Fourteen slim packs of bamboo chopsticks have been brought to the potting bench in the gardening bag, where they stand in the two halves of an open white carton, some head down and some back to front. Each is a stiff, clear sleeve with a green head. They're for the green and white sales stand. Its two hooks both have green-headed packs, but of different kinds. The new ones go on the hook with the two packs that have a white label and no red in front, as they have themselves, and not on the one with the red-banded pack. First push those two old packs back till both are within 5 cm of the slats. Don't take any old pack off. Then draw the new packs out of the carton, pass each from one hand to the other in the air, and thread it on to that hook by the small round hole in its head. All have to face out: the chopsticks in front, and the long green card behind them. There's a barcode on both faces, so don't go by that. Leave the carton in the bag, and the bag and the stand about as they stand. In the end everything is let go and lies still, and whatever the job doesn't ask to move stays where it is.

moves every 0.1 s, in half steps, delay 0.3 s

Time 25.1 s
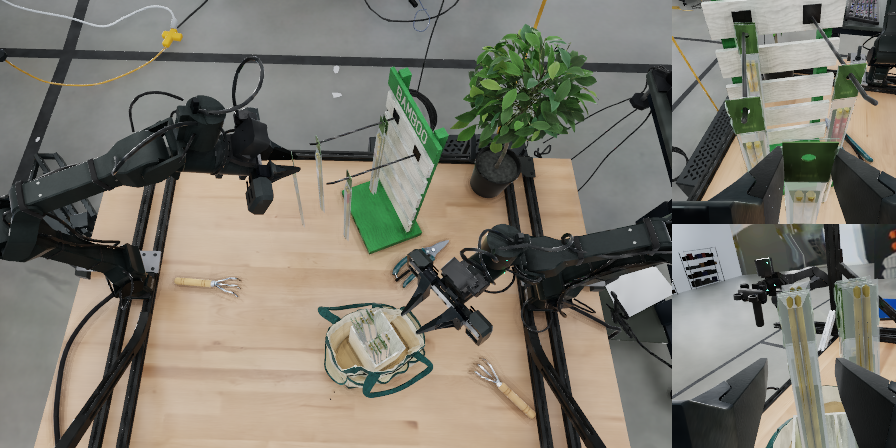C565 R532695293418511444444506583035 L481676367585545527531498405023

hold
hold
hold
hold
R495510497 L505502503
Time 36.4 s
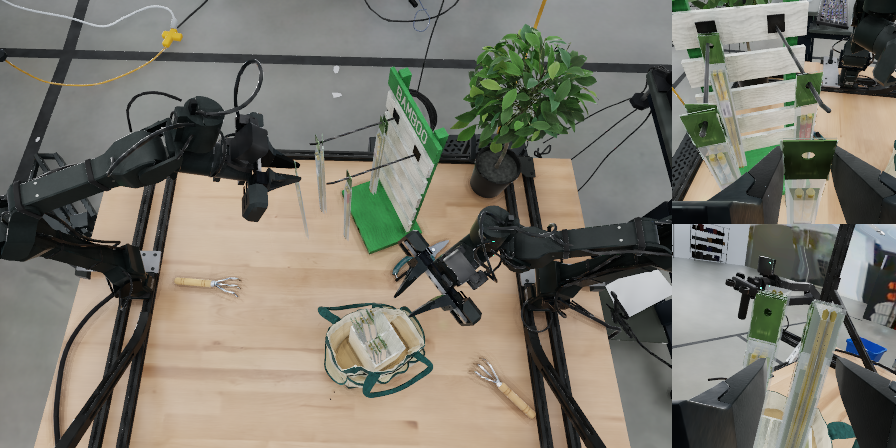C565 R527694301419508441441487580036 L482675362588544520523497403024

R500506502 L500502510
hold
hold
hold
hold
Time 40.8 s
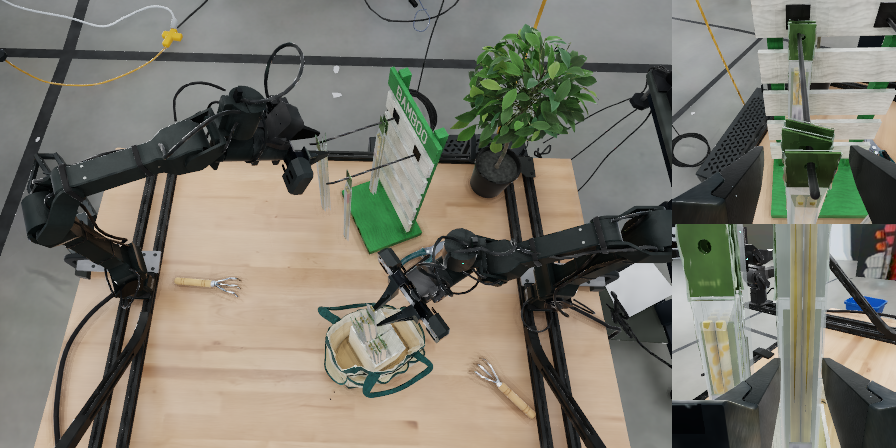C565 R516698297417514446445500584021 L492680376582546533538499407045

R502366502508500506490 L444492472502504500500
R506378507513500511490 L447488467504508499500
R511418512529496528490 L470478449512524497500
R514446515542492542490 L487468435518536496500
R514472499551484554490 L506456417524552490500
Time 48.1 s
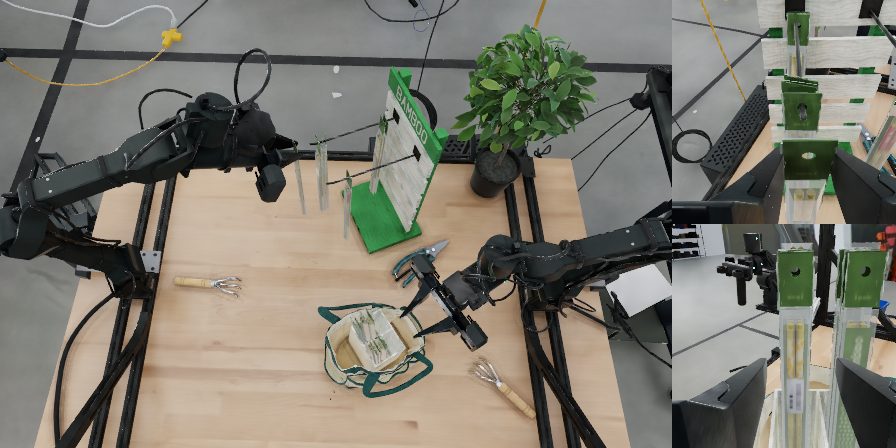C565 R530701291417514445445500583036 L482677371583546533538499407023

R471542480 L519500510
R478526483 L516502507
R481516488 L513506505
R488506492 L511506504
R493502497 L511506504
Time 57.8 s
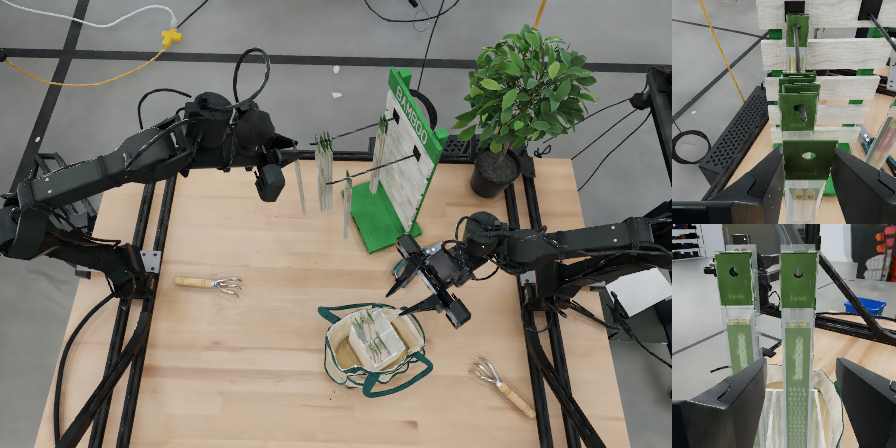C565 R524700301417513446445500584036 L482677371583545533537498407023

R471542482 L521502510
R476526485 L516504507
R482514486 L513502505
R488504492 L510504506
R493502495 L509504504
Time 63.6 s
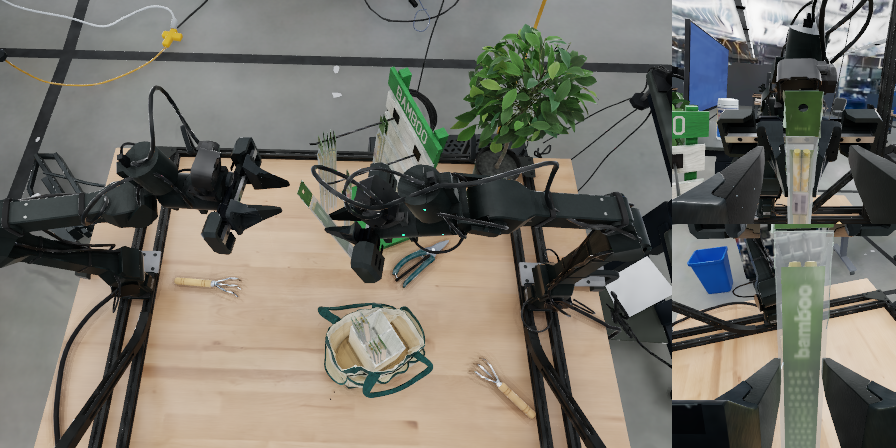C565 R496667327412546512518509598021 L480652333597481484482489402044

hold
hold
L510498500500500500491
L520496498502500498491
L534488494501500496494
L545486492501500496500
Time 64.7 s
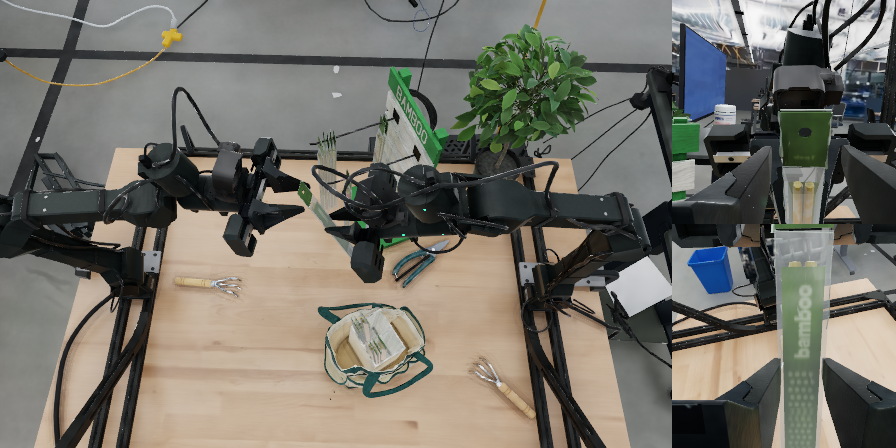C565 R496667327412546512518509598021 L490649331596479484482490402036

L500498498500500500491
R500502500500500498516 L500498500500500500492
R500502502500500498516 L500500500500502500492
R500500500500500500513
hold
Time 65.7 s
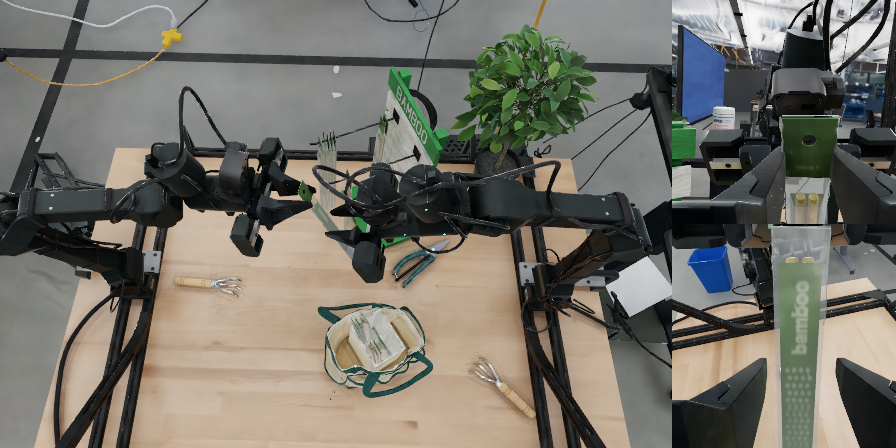C565 R498666327412546512518509598036 L491649331596478484481490402022

R559564427499458515500 L477574573489474531490
R561580415501452520500 L473586588492468537490
R564584412499448525500 L470588593494464538490
R566586413500448529500 L469582597504462534490
R568586413503448530500 L471576599513462530490
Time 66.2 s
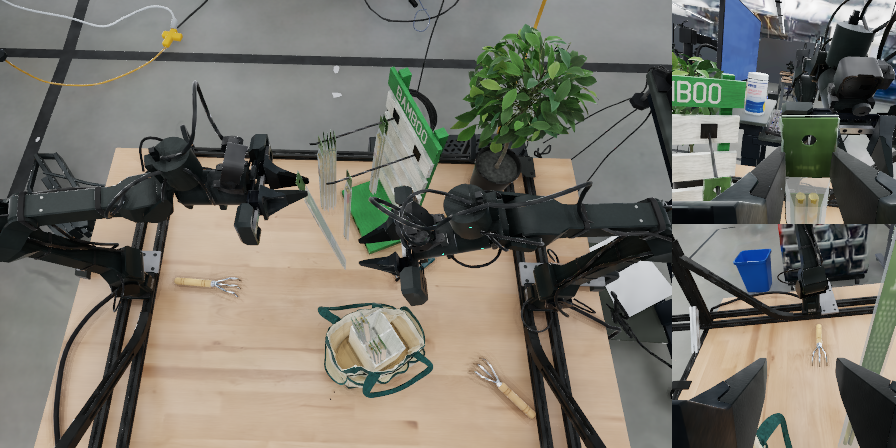C565 R512677313408537487490511599036 L486662345600499503502481402021

R561574427504456528500 L481560590517468523490
R552562441503462524500 L493546577518474516490
R531536466503478514500 L500526547512486509490
R515516484501490506500 L501510524507492505490
R505504495 L502502508
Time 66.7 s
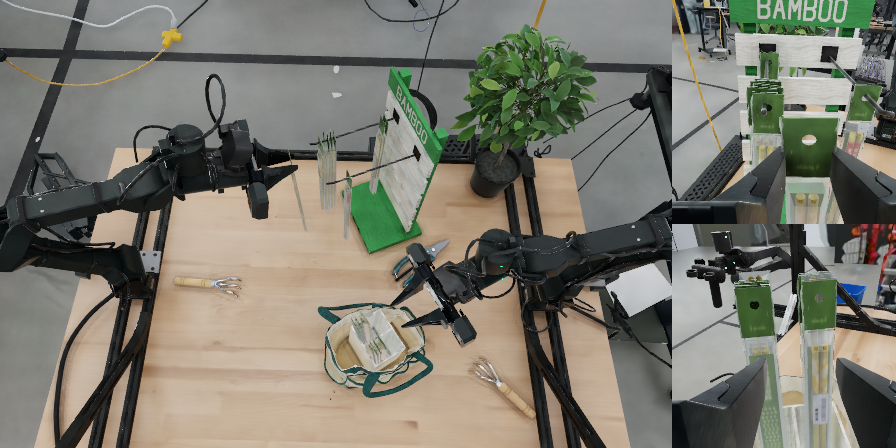C565 R528696294415516450450502587036 L480679368592520533534495406021

hold
hold
hold
hold
R495508497 L504500501
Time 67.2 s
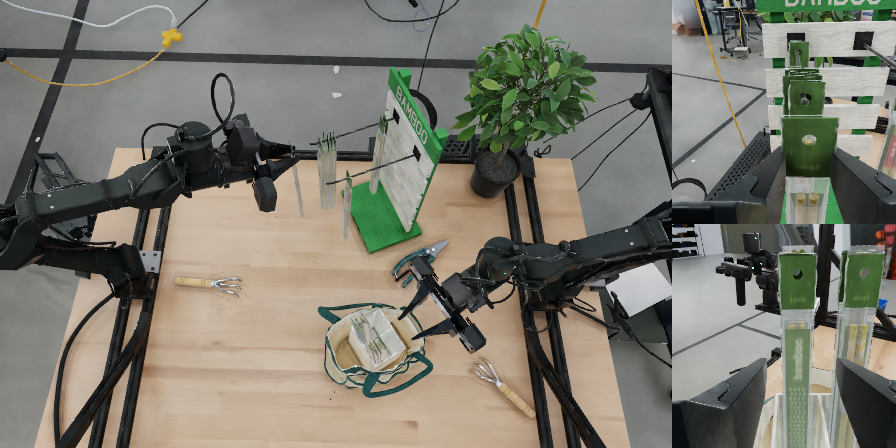C565 R530698291417514446446501584036 L480680371591521537538499407021

R490518494 L507500503
R479536488 L516496507
R469548482 L520492508
R467548481 L523492509
R467540483 L523492509500498500490
R475526487 L518496508
R481512488 L516500507
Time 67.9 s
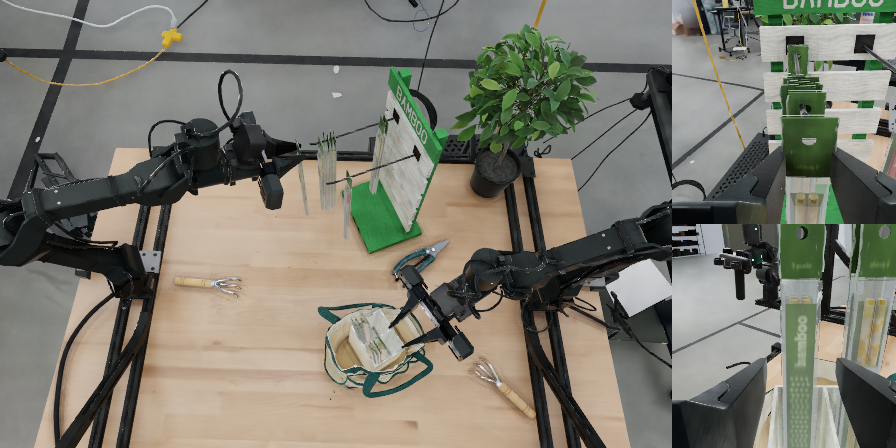C565 R525707288417514446445500584036 L484680372591521536537499407021

R488504492 L513504505
R493502495 L512504506
L509504504
L505500503
L504502499
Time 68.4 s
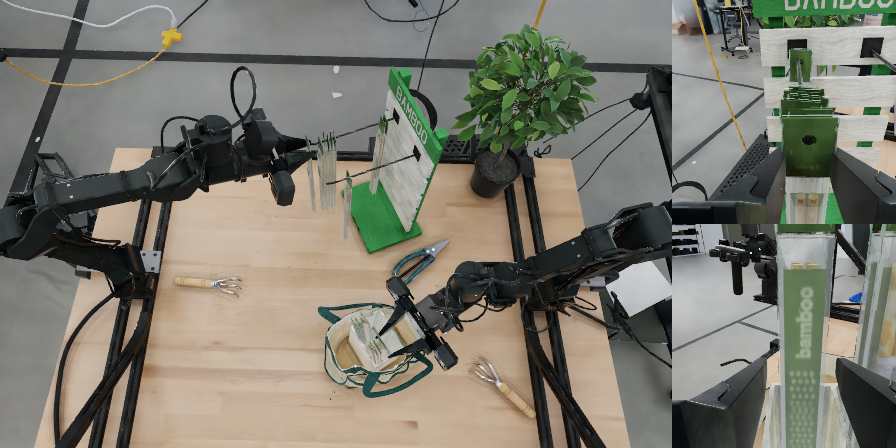C565 R521711285417515446445500584036 L488680374590521537538499408021

hold
hold
hold
hold
hold
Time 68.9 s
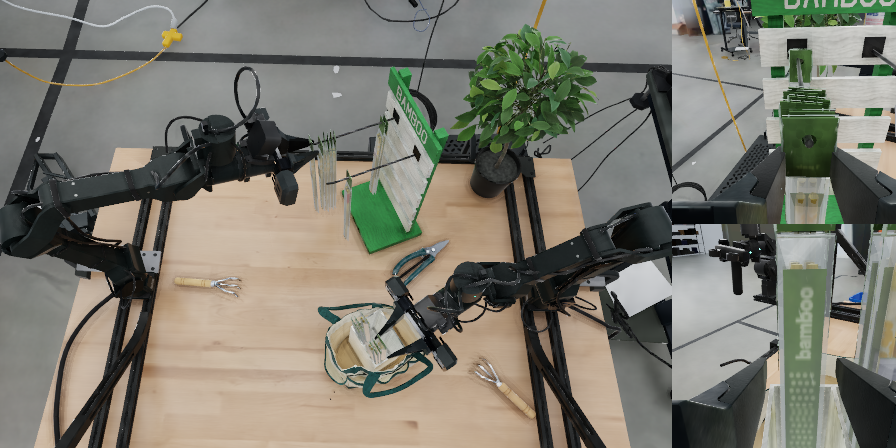C565 R521710285417515446445500584036 L489680374590521537538499408021

R500502500500500500477 L502500502
R500500500500500500477 L505502503
R498500502500500500486 L512502506
R500500500500500500493 L518502506
R502494498500500500493 L516502507500500500525
R500488500500500500493 L513500505500500500525
R498458500 L507500503500500500518
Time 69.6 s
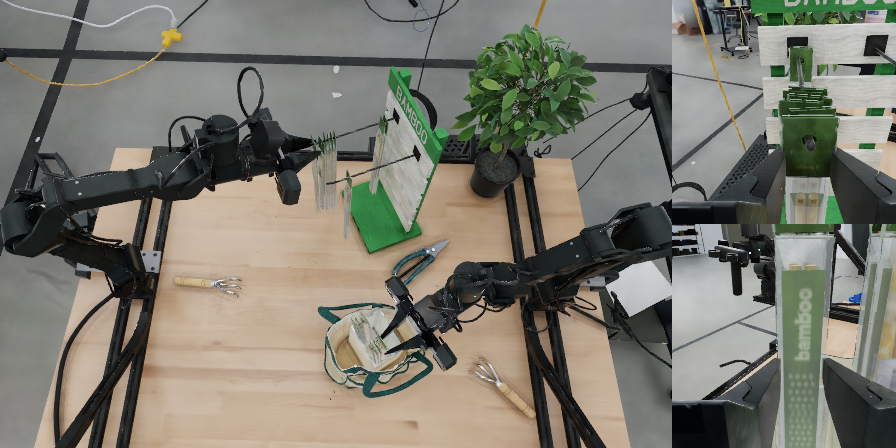C565 R520710285417514446446500584021 L491681375590521537538499408024

R497432497 L502500502
R497398497 L498500498
R497376497 L493500497
R498360498 L471496488
R500358498 L452496480
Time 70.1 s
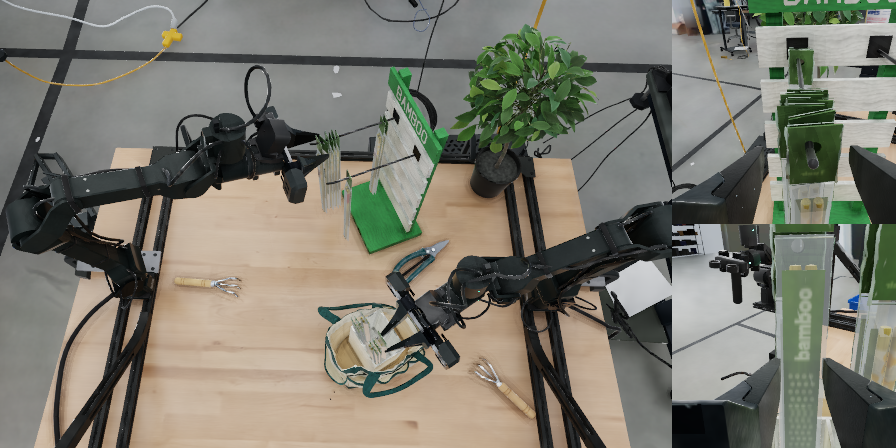C565 R520698285417515446445500584021 L492681376590521537538499407045

R502368510499504494490 L446490469500502498500
R504382520497508488490 L445484465501504494500
R492428553494524475490 L463464445498516484500
R477466581494538464490 L479450427499524476500
R452504603496550464490 L493432405497536468500
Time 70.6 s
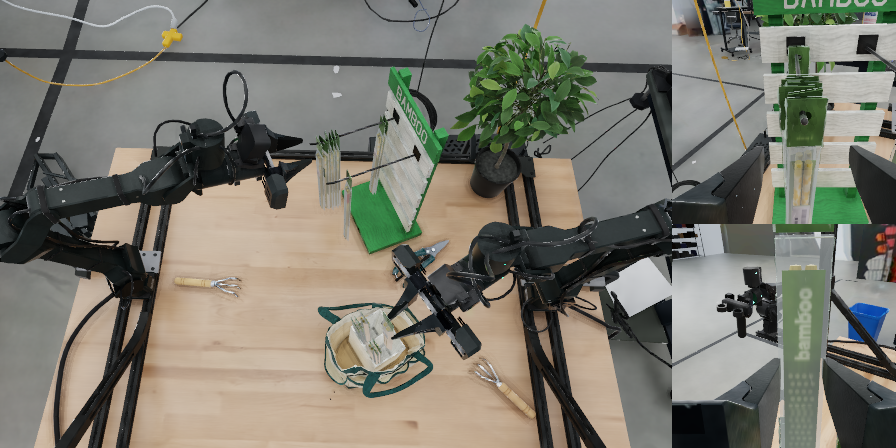C565 R519664286416517448447503585021 L482679370591520536537499407045

R433518612501556469490 L499424396498542466500
R424524616505558476490 L500420389498548466500
R423524614506558482490 L496420390498548466500
R437518594506548488490 L494436411498538472500
R451512575505538493490 L494448430499532478500
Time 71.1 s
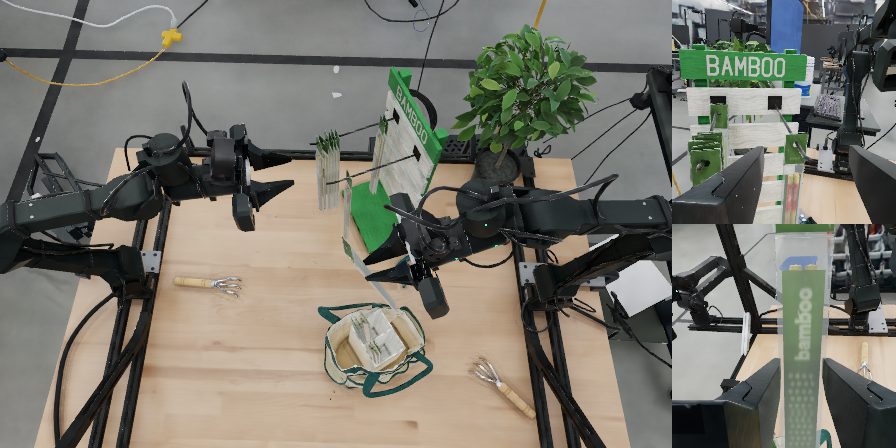C565 R506663311410540485490513599021 L481662348600494506506491401045

R472506541503520495490 L497470462499518488500
R488502519502508498490 L498488484501508496500
R499500504 L499498496
R500500500
hold
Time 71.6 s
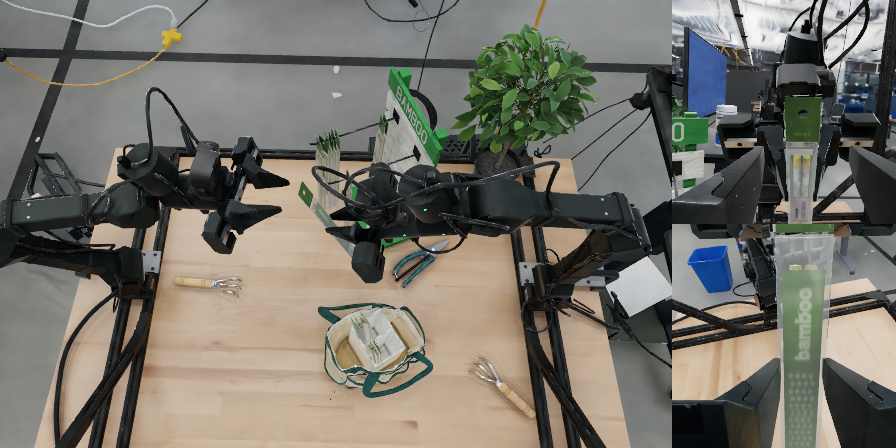C565 R496666327412546512518508598021 L480651333596478484481490402045

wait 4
L510496498500500500491
L520496498500500502491
L536492494500500502494
L548490493503500503500
L546492494
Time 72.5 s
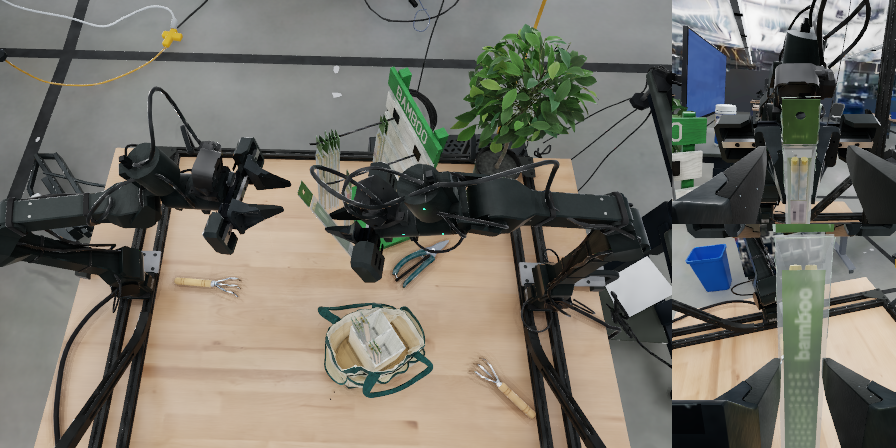C565 R496667327412547512518508598021 L482651332596479483481490402037

L536492494
L520494498500498500476
L512498497500500500476
L504498499500500500485
L502500502500500500491
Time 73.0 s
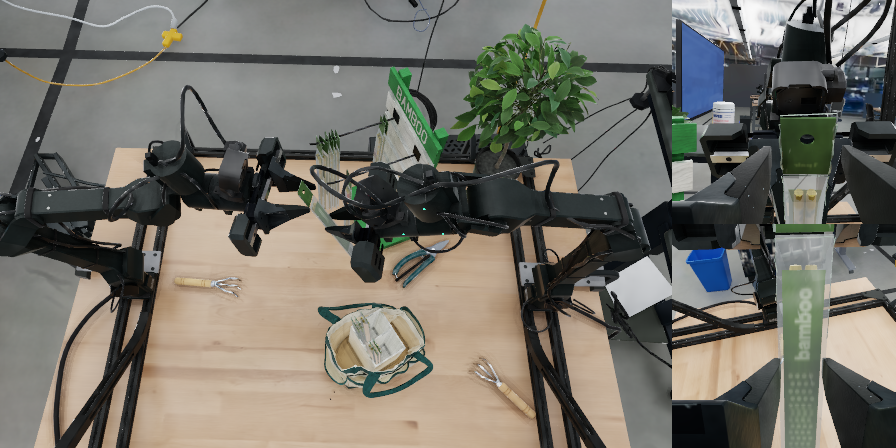C565 R496666327412547512518508598021 L492649331597481483481491402028

R498502500500500500516 L500500500500500500491
R500500500500500500516 L500502500500500500491
R500500500500500500512
hold
R510494498
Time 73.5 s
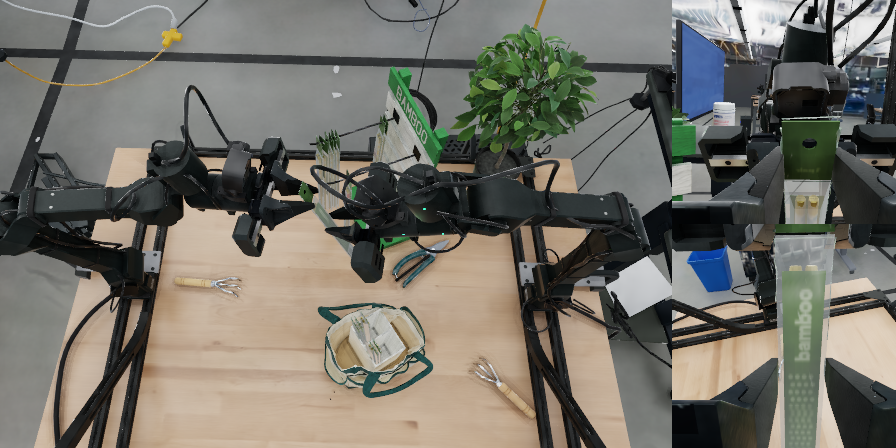C565 R496667327412547512518508598034 L492649331597481483481491402023

R518490496
R534498488498494502500 L496512511497496507490
R546508477497486505500 L493524524496492511490
R551538462498470511500 L483552551493480522490
R549562446498458517500 L476574573489472533490
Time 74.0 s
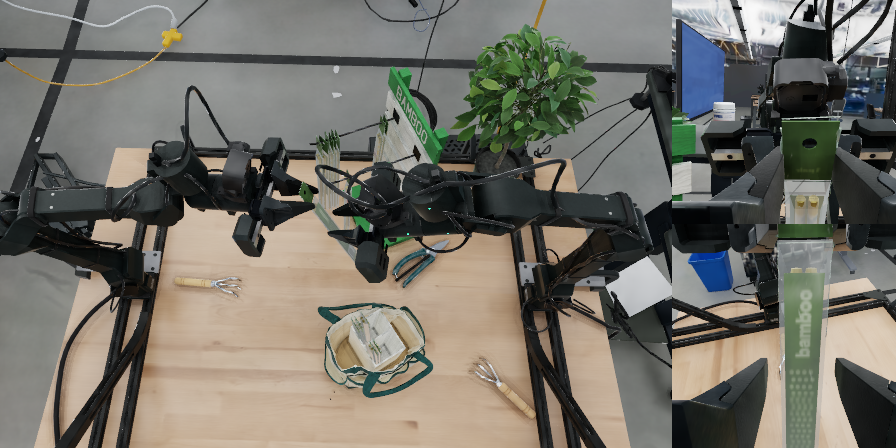C565 R501666326412546510516509598035 L492651332597483485483490402023

R549582436499448523500 L467586591490464537490
R552588431500444529500 L465588598496460536490
R556596432503444532500 L466584604507458531490
R559596433503444532500 L471576609515458529490
R550576448504456526500 L484556592515466521490
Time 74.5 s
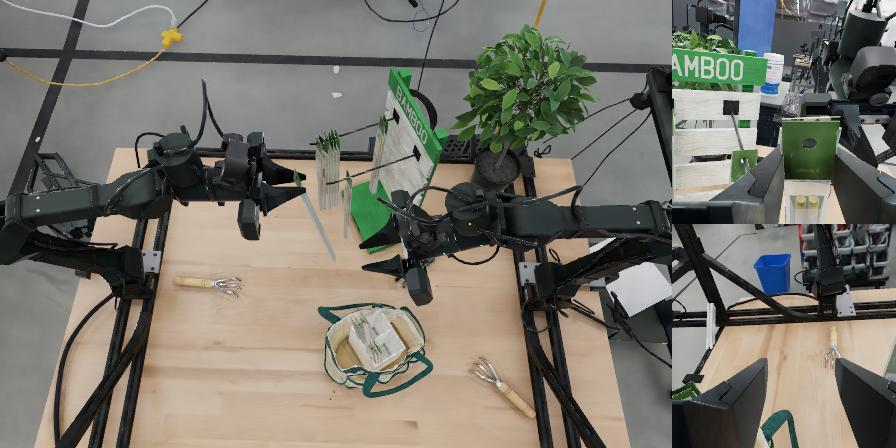C565 R514683311408529472474510596035 L484670353599510513515484402023

R540558460505466521500 L494538573516474515490
R522532481503484512500 L501520539510488508490
R509512494501494504500 L500508516505496503490
hold
hold
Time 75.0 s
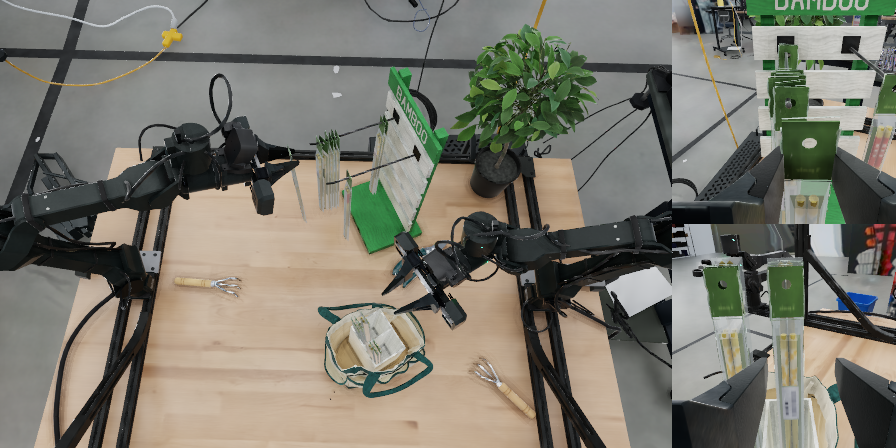C565 R524698301417513446446501584035 L480680370591521536537500407023

hold
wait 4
R495510495 L504500501
R488516494 L509500504
R479534488 L514496507
R470550484 L519492510498498500490
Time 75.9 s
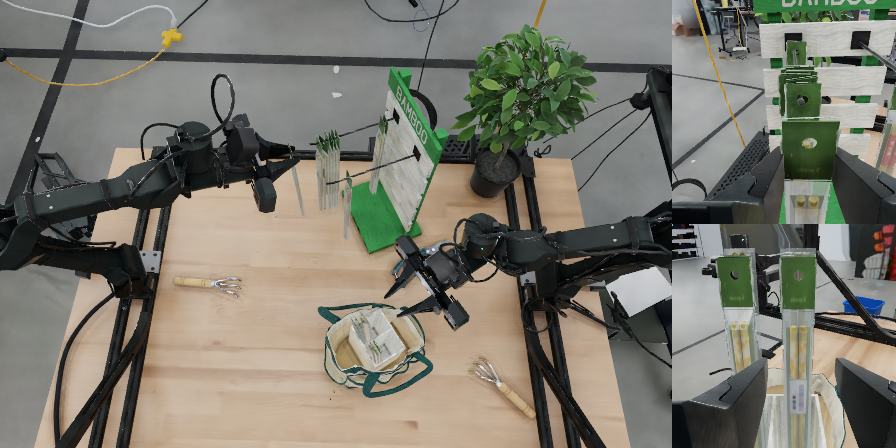C565 R524698301417514446446501584035 L480680370591521536537499407023

R467550481 L523492511
R467544483 L525492511
R476528485 L521494510498500500490
R481514488 L516498509
R488504492 L512502506
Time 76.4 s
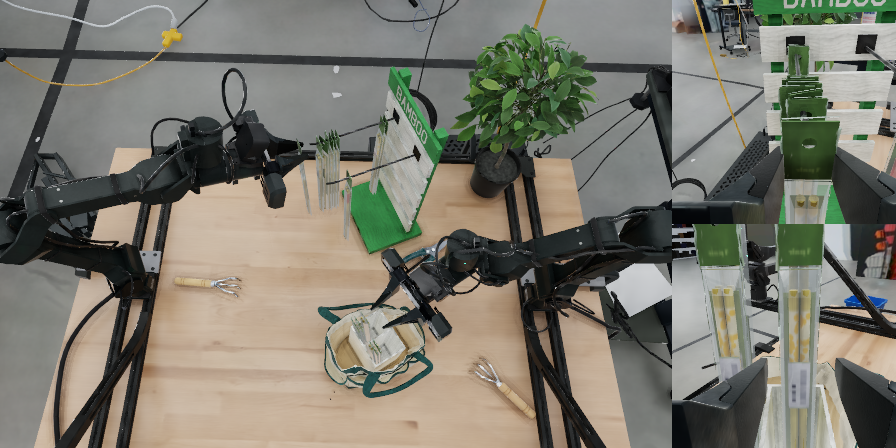C565 R517709297417514446446501584035 L486679373590522536538499407023

R493504495 L511502504
L509502504
L507502503
L505500503
hold
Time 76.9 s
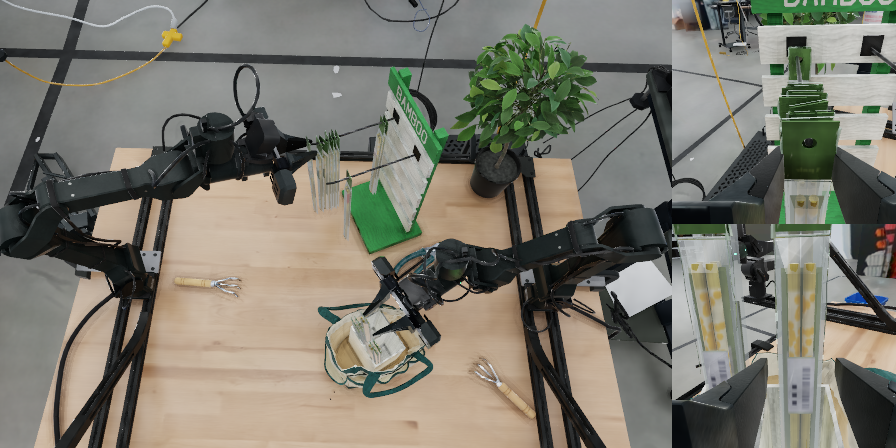C565 R514711295417514446446501584035 L489680374590523536538498407023

hold
hold
hold
hold
hold
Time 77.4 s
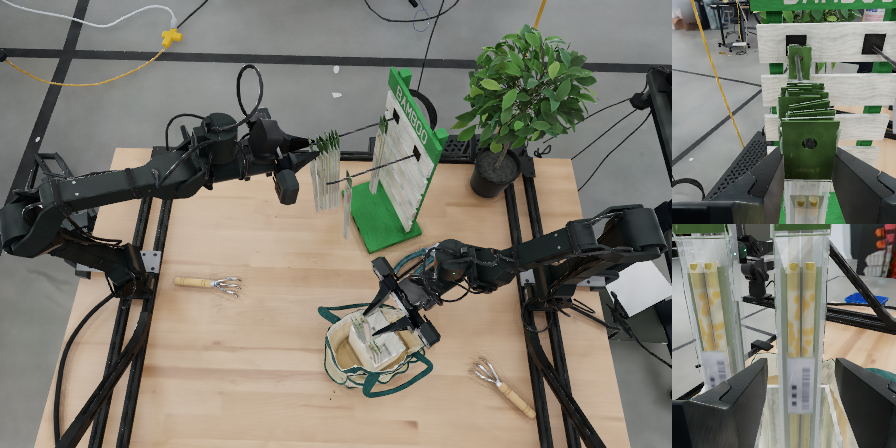C565 R514711295417514446446501584035 L489680374590523536538498407023

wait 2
R500500500500500502478 L502500502
R500500500500500500478 L504500501
R500500500500500500486 L512502506
R500500500500500500493 L516506509
R500496502500500500493 L518506506500500502524
R500488500500500500493 L513504505500500502524
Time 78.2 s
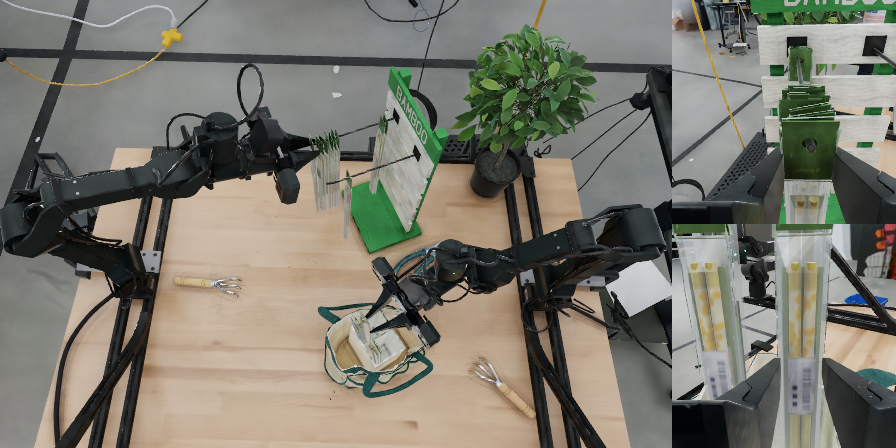C565 R514711295417514446446501584021 L490680375590523536538498407023

R498456498 L507500503500500500517
R497430497
R497396497 L498500498
R498376498 L493500497
R498360498 L471500488
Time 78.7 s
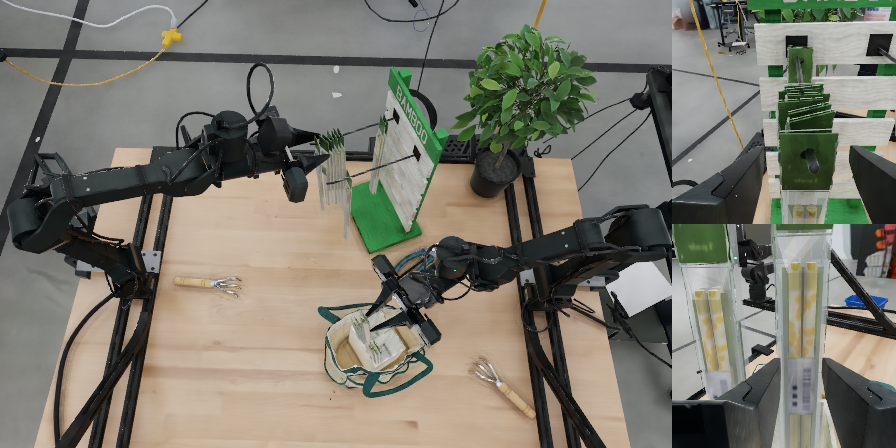C565 R514703295417514446446501584021 L493681376590523536537498407045

R500356498 L451496482
R494364508506502507490 L446492471504504501500
R487374517511504514490 L448484462508510500500
R469404517512500528490 L465470438519528502500
R454434514515496538490 L482456420529544502500
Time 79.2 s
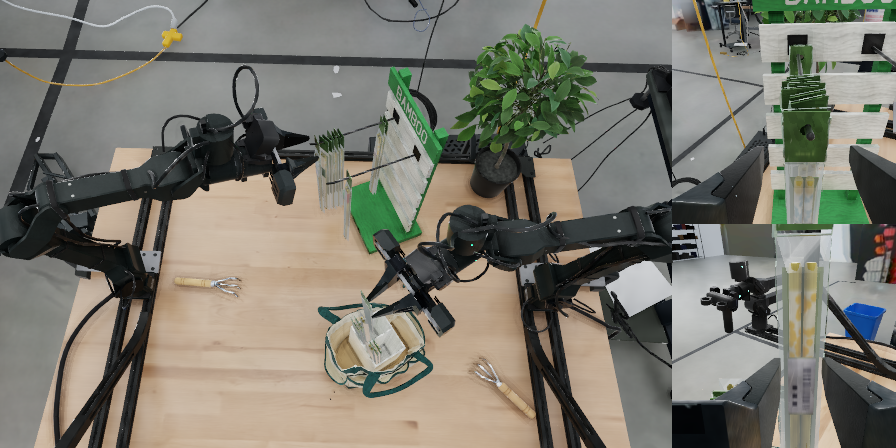C565 R512670294417514446446500584021 L485680373590523536537499407045

R452460486497482531490 L497440396540560497500
R458466460481468523490 L507434384544568494500
R475474444461454501490 L508432379544570488500
R485478444454448486490 L506436382542570486500
R498480445452446470490 L507442384537570483500
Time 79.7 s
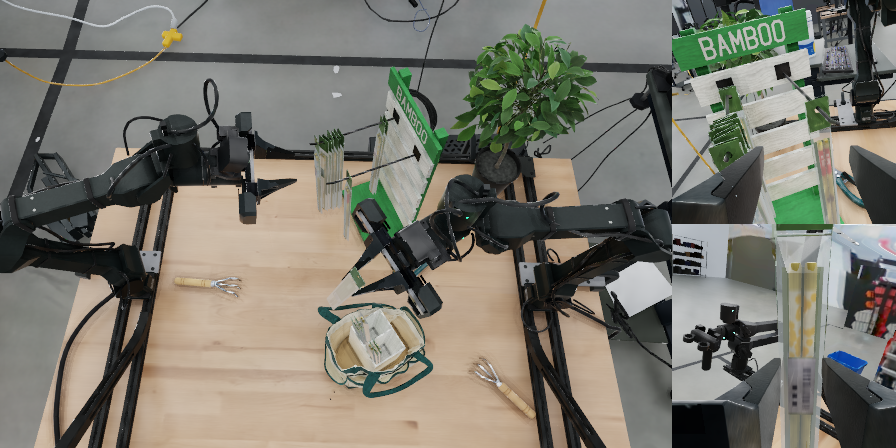C565 R502654294421494439440486579021 L482667351599516502498524403045

R505484450454444461490 L503442387534568480500
R508482455461444455490 L498448390530566477500
R508484461467444452490 L492450391527564475500
R505484466474448450490 L488450394525562474500
R501484469478452450490 L485452397521562473500
